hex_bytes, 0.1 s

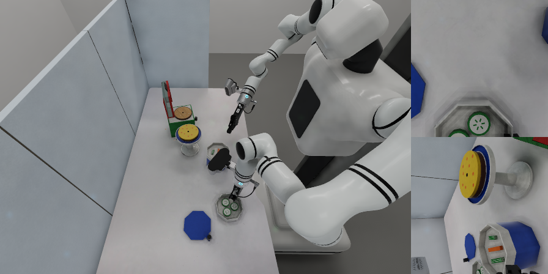R 106 614 537, -45 47 -76, 23 88 41, 0. L 120 707 280, 0 100 -1, 59 0 81, 3. Camera 730, 0 77 64, 100 0 0

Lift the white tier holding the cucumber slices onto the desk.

800800800800800800FFF8028047FF800800800FFF
